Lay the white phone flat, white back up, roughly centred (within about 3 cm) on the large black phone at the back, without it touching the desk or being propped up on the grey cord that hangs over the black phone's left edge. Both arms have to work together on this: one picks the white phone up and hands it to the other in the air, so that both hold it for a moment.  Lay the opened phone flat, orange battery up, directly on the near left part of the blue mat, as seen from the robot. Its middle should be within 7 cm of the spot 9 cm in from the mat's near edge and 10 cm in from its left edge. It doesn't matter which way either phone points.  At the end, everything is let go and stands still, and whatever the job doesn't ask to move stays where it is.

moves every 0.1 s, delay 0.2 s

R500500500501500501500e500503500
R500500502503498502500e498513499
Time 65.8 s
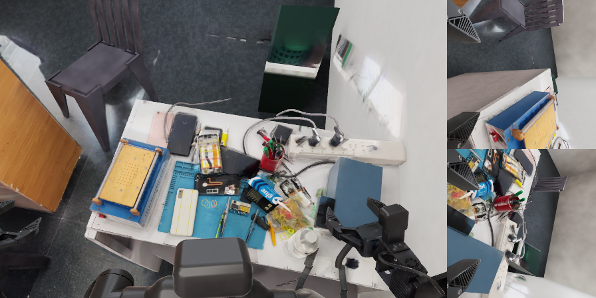C564 R580714312483558580598499521103e602705190 L357747317541557571586501449104e383749220

R499500503506496505500e497525499
R495500504508493507500e495538501
R491499505511491509500e494548505
R485497507513488509500e492555511
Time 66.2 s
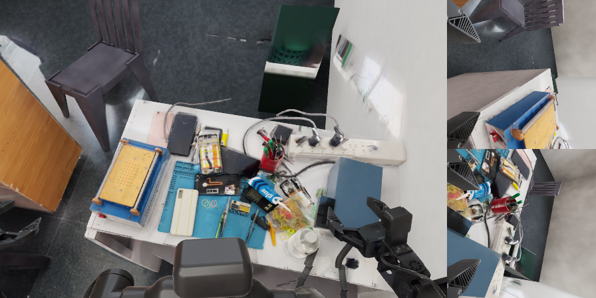C564 R580714313475551582596502527103e601713191 L357747317541557571586501449104e383749220

R479496507514486509500e491558518
R473494506514484509500e490558525
R469492504514483508500e489554530
R468490503513483506500e490548532
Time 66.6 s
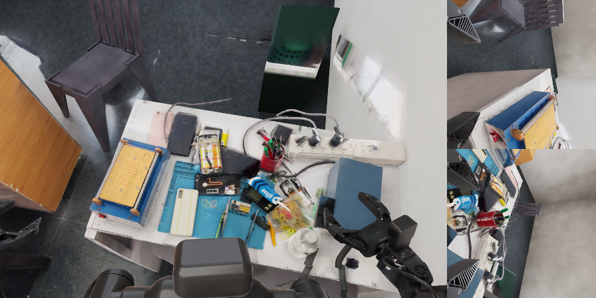C564 R573714315455533583589506546103e598733196 L357747317541557571586501449104e383749220

R470490502512485504500e491539532
R475491501510488502500e492529527
R483494500506492501500e495517517
R493496500503496501500e499506508
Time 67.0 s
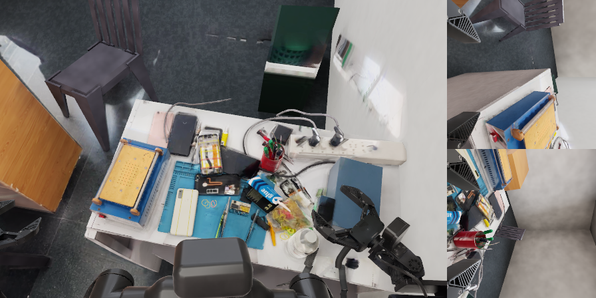C564 R562711316437518576577501564103e595749206 L357747317541557571586501449104e383749220

R498498500
hold
hold
hold
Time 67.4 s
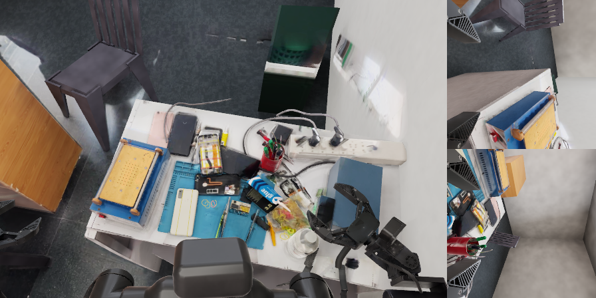C564 R560710316434516574575500566103e594752210 L357747317541557571586501449104e383749220

R499499501e501500502
R494498502501497500500e503502509
R488496502502493499500e506505518
R482495503503490499500e509507527
R476493504504488498500e511507536
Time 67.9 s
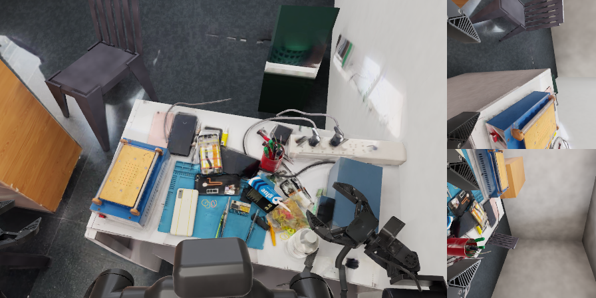C564 R558709317431515571572499570103e595753214 L357747317541557571586501449104e383749220

R471491504504485497500e513505544
R467490503505483495500e515502551
R466490502505482493500e515498555
R465490501505481491500e515492558
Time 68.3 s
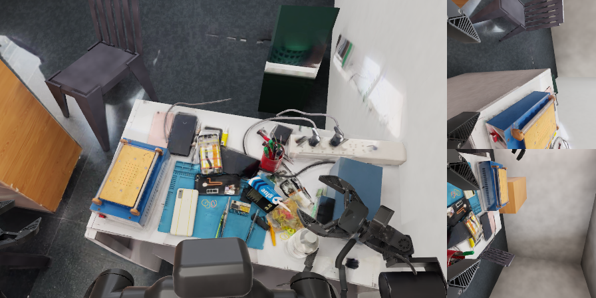C564 R547707318419515557557492582103e600754229 L357747317541557571586501449104e383749220

R466491500505481489500e515485559
R468494498504482487500e514478557
R473496498503484484500e514471555
R478498499503486482500e514465551
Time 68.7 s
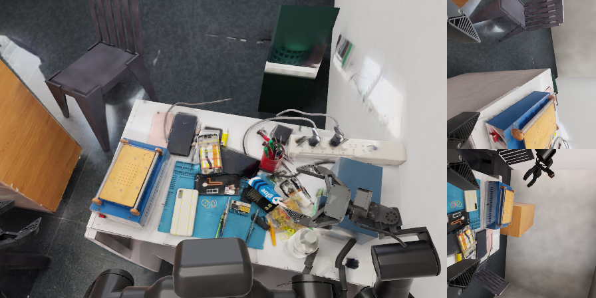C564 R534705319410525536532481593103e606749250 L357747317541557571586501449104e383749220

R484499500503489481500e512460545
R490501501502492481500e511457537
R496500503501495481500e511455530
R503500505501498481500e510455524
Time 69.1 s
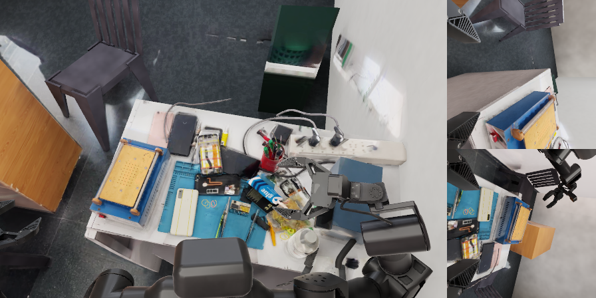C564 R528705319414545523512475596103e611738266 L357747317541557571586501449104e383749220

R508499506501501482500e508457517
R511498506500503484500e508460511
R513497506500504486500e507463505
R514496505500505488500e506469501
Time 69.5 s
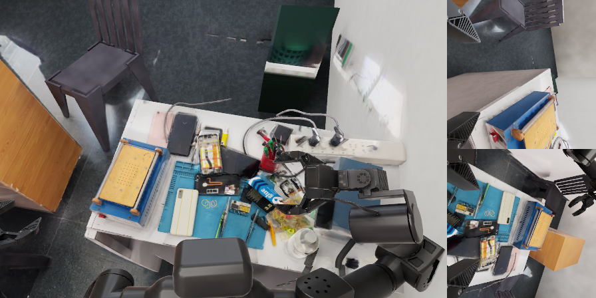C564 R530705321429567521504473596103e615720275 L357747317541557571586501449104e383749220

R514496505500505491500e505474499
R513496504500505493500e504480497
R511497503500504495500e503486497
R506498502500502497500e502491498
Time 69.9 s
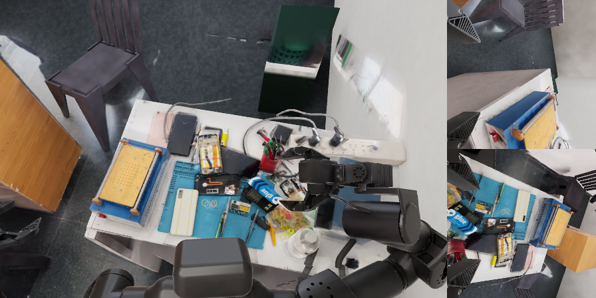C564 R536704322441577525506473596103e617710276 L357747317541557571586501449104e383749220

R503499501e501496499
hold
hold
hold
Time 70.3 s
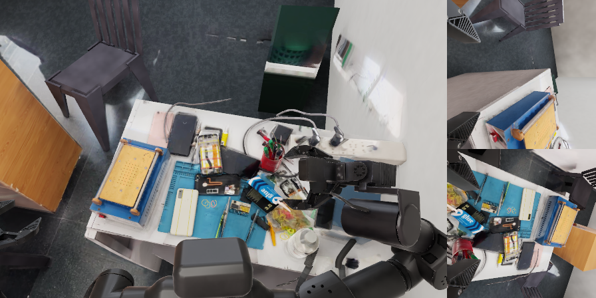C564 R537704323443578526507474596103e617707275 L357747317541557571586501449104e383749220

hold
R498500501e499500502
R493503504500497500500e496502507
R484506507500493500500e492505514
R474510510500490499500e487507522
R465514510500487498500e481508529
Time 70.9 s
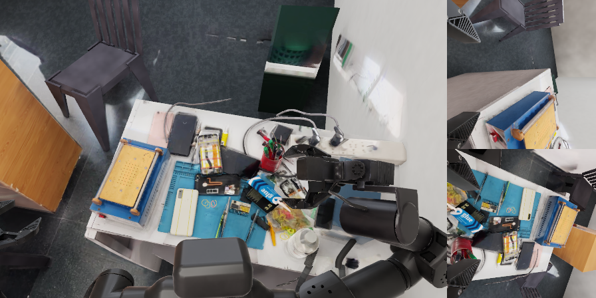C564 R535705324442578524503473596103e616708279 L357747317541557571586501449104e383749220

R456518509500483497500e476508533
R449523508500480496500e471508536
R442528505501479495500e465507537
R437533499501477493500e460505538
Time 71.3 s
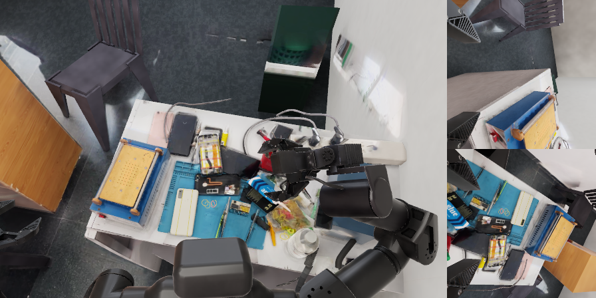C564 R519711329442580512481472594103e607710291 L357747317541557571586501449104e383749220

R434538492503475491500e455502537
R433543486504474489500e451499535
R436549479505473487500e448497532
R441553475507473486500e447495527
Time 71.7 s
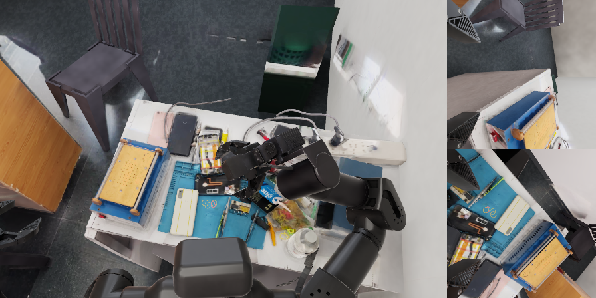C564 R496724329448586499452472583103e593712303 L357747317541557571586501449104e383749220

R448556471508473485500e447493522
R458558470509473484500e448492518
R468557471509474484500e451491513
R478555473509476484500e455491509
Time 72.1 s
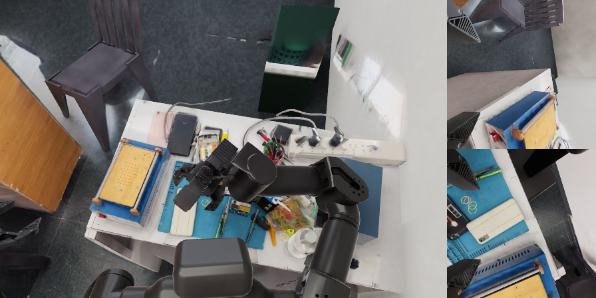C564 R471747319471595493417479551103e571710315 L357747317541557571586501449104e383749220

R486551478509478485500e459492506
R493545483508481487500e466493503
R498536488507485489500e473494501
R500526492506489492500e480495500
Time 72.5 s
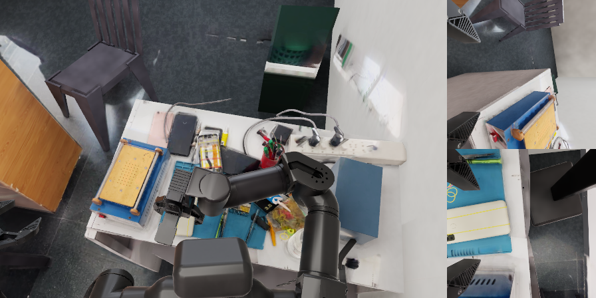C564 R464768310493600499402493521103e555707318 L357747317541557571586501449104e383749220

R500516495503493495500e488497500
R500506498501497498500e495499500
hold
hold
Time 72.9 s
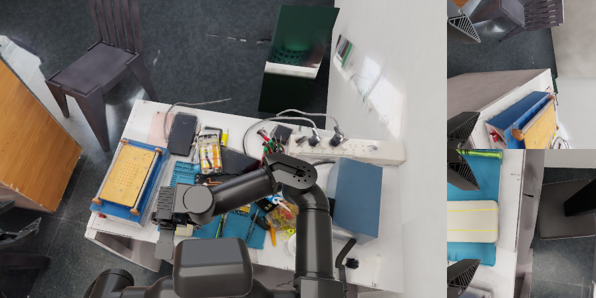C564 R465775308501600503401500510103e549706319 L357747317541557571586501449104e383749220

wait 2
R501505499500500500494
R503510499500501500494
R505512498500501500494
R505510499e504495500
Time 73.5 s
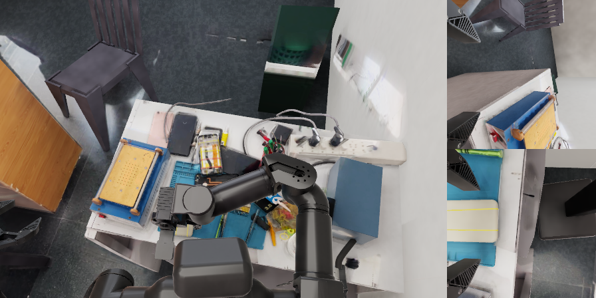C564 R465776308500600504401500510100e549706319 L357747317541557571586501449104e383749220

R504507499e503493500
R504504502
R502503501500501500493
R501501501500501500493
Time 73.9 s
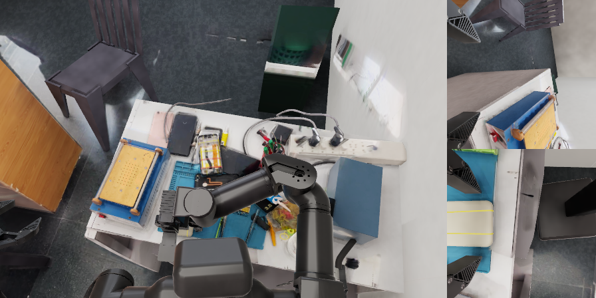C564 R466779308500600504401500511096e550705319 L357747317541557571586501449104e383749220

R501501500500500500494
hold
hold
hold
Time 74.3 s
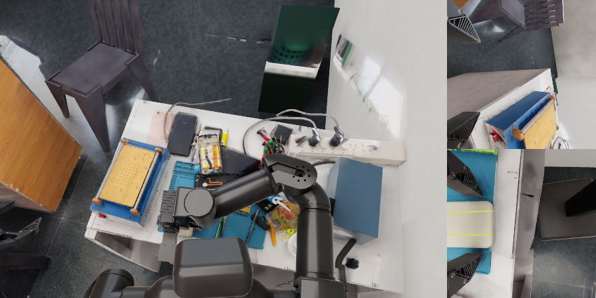C564 R466780308500600504401500511089e550705319 L357747317541557571586501449104e383749220

hold
R500500500500500500465
R500500500500500500465
R500500500500500500471
R500502500500500500480
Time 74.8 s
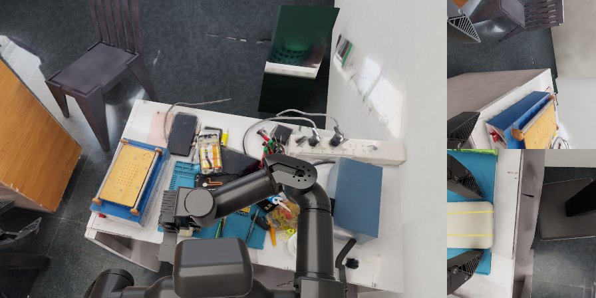C564 R466779308500600504401500511080e550705319 L357747317541557571586501449104e383749220

R500501500500500500480
R500501500500500500480
R500497500
R500492500
R504484502500498499490
R507477505500495499490
R515476509501491499490e515475500
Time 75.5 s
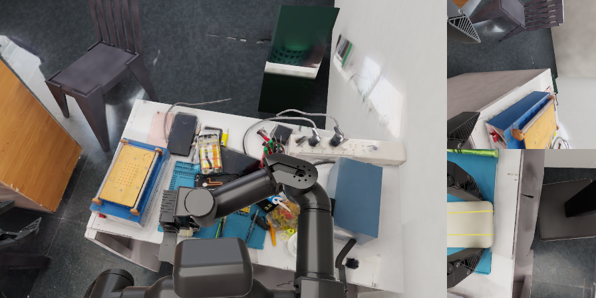C564 R467777308501600503400501510075e552703319 L357747317541557571586501449104e383749220

R522477512501488498490e520472498
R528478517502486496490
R529481517501485496490
R518488512501491498490
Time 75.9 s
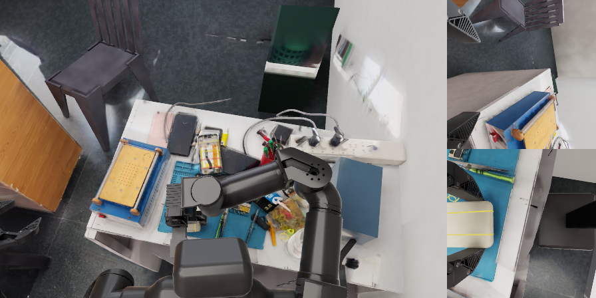C564 R474770310504600503400504495075e556697318 L357747317541557571586501449104e383749220

R516490510501492498490e511480496
R517490509501490498490e510477495
R519489513502491498490
R512492509501494498490
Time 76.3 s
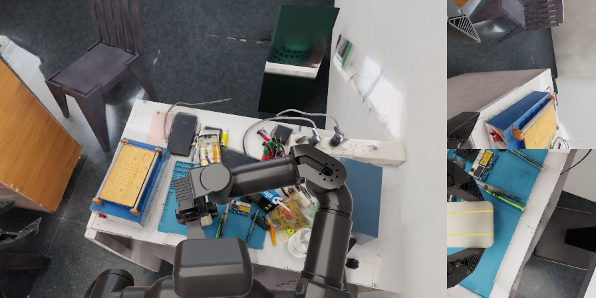C564 R484765314507600505403508476075e563691317 L357747317541557571586501449104e383749220

R510494506500495498490
R509495505500495499490e503484496
R508495505501496499490e503482495
R508494507502497499490
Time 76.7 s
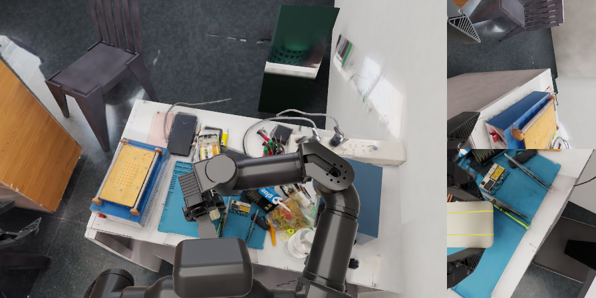C564 R488764315509600504406510467075e565687316 L357747317541557571586501449104e383749220

R506495505501497499490
R505496505501497499490
R505496504e501489497
R505496504500498500490e501487496
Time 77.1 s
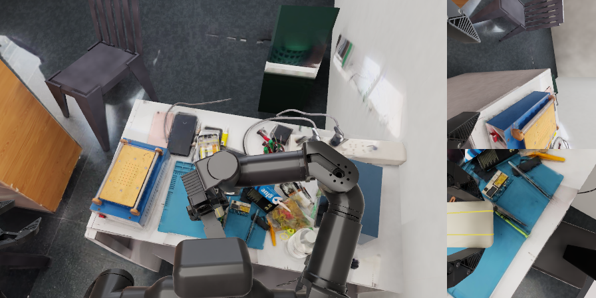C564 R491762317510599506408512463075e567683315 L357747317541557571586501449104e383749220

R504496504
R502497503
R500498502
R500498501
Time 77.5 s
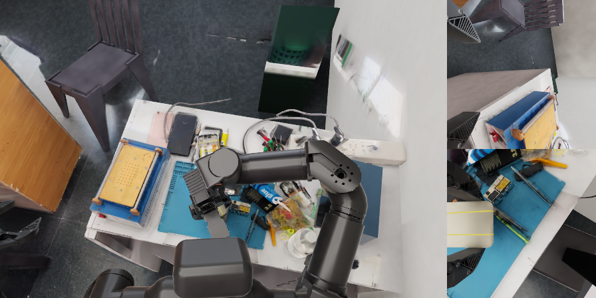C564 R493762318510599506409512461075e567681314 L357747317541557571586501449104e383749220

R499498501
R499498501
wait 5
R500500501501499500490e499498500
R499500505503497501490e501495498
R497502510506494504490e503492497
R497502514508492505490e506487494
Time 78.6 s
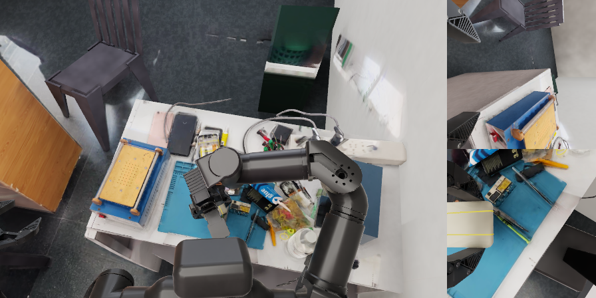C564 R492761319509599508409512460075e568679313 L357747317541557571586501449104e383749220

R499500516510490506490e508483492
R499499518511487506490e510480490
R502498517511484506490e511478488
R506498516511481505490e512477485
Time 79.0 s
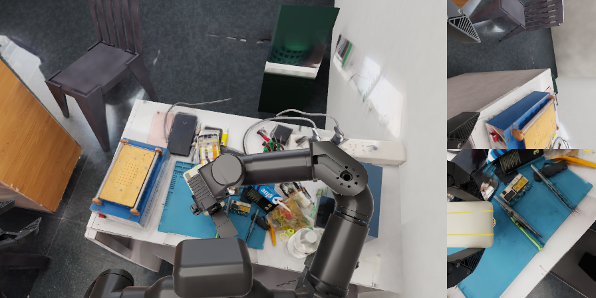C564 R490762325498597522415510448075e570674310 L357747317541557571586501449104e383749220

R511497514510480503490e513475483
R516497510509479500490e513475482
R522498508508479497490e513476480
R529499504506479495490e514477478
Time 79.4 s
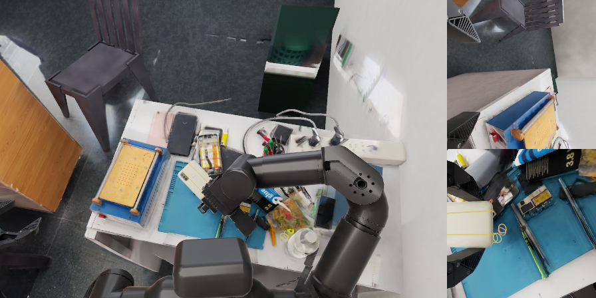C564 R493761331484593533434515427075e574665304 L357747317541557571586501449104e383749220

R535499502504480493490e515477477
R540498501503482491490e514479476
R544498501502484490490e513481476
R546498501501486489490e513484477
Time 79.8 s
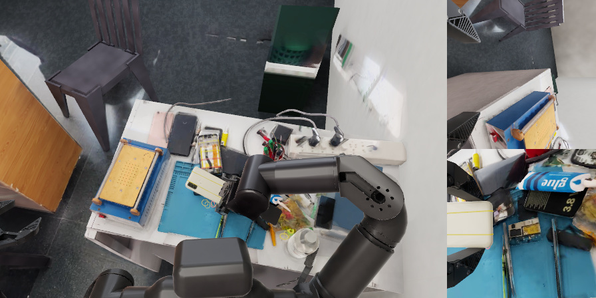C564 R505761331482593533460524411075e579656296 L357747317541557571586501449104e383749220

R546496501501489488490e511486479
R542495500500492489490e510489481
R538495500500494491490e509491483
R532495501500496492490e508493485
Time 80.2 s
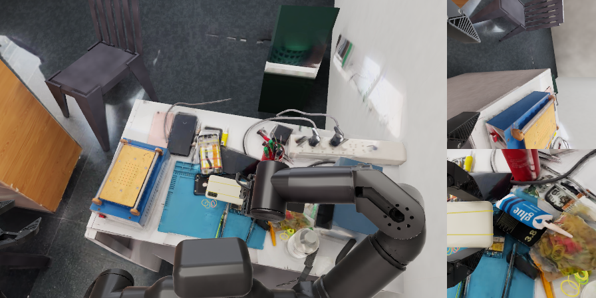C564 R523760330491595530481528406075e583651288 L357747317541557571586501449104e383749220

R525496500500497494490e505495489
R514497500500498496490e503497494
R507499499e501499498
hold
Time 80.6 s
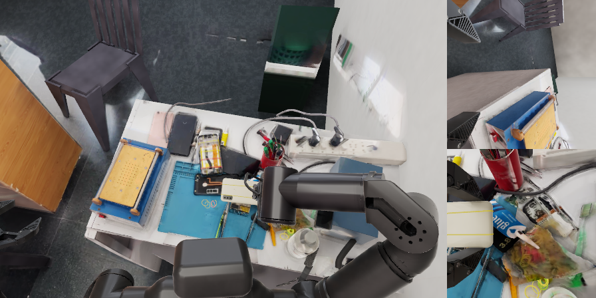C564 R533759330498595530488529405075e585648283 L357747317541557571586501449104e383749220

hold
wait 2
L500499501500501501500e499499501
L499495505500502504500e494495502
L499489511500504508500e488488504
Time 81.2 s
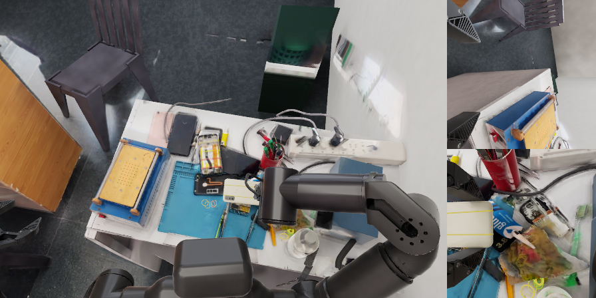C564 R533759330499595530488529405075e586648283 L357747317541557571586502449104e382748221

L499484518499507512500e482481507
L502479524499510516500e477475511
L504475530499512519500e474470515
L509473535499515521500e472464519
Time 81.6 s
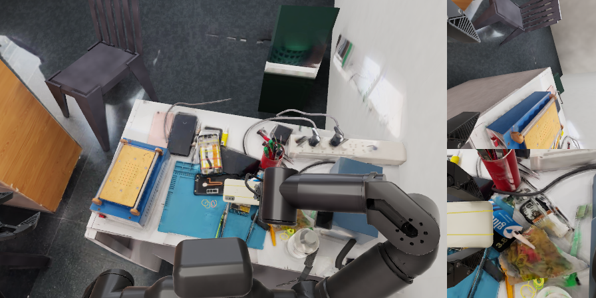C564 R533759330499595530489529405075e586648283 L357741324537563568580515442104e377742224

L516471540499517523500e472459524
L524470544499519524500e473455528
L533471548500522525500e476451534
L543474550500524525500e480449539
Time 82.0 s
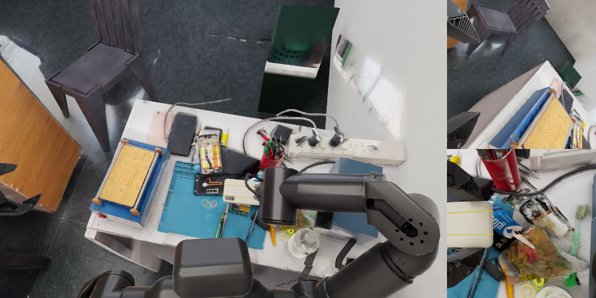C564 R533759330499595530489529405075e586648283 L363729339530573561557537427104e367727233

L553480550499526525500e485448544
L563485548499528524500e491448548
L572492544499529523500e498449551
L579500539499530522500e505452554
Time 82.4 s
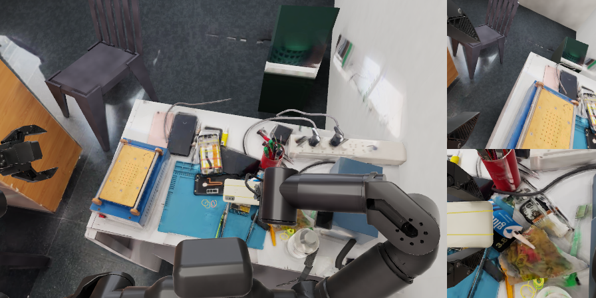C564 R533759330499595530489529405075e586648283 L380720356524581554518551416104e362710246

L586509532498532520500e512456556
L588515524497531518500e518459555
L588518515497531516500e524463554
L587524506497531515500e528469551
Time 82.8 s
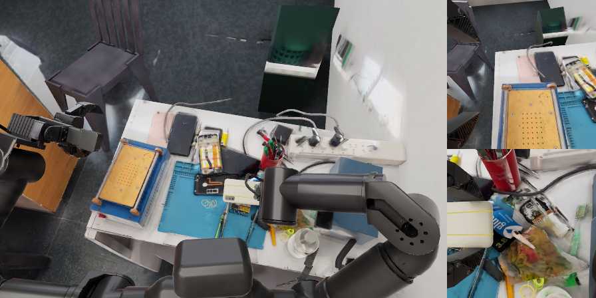C564 R533759330499595530489529405075e586648283 L416721371520588543461548421104e366691269

L582530498496529513500e531475548
L576531491496527511500e532480544
L568532486495524509500e532484538
L559530483495522508500e531488533
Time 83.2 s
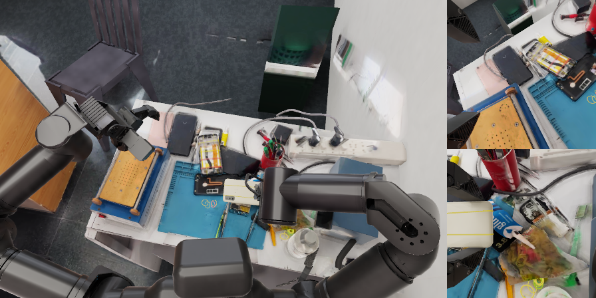C564 R533759330499595530489529405075e586648283 L449731370520593532425535444104e377680287

L549527482496519506500e528491527
L538522484496515504500e523494521
L527517487497510504500e518497515
L516510492498506502500e511498509
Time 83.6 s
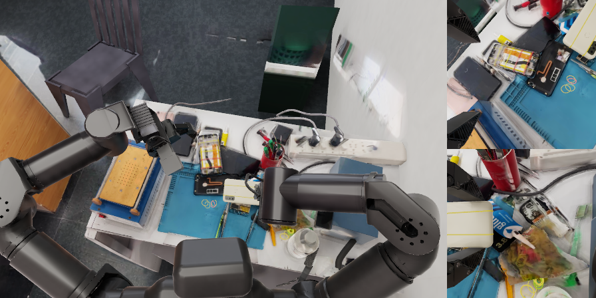C564 R533759330499595530489529405075e586648283 L469741363519596521410526465104e388675298

L507505496499503501500e504499504
L501501499
hold
hold
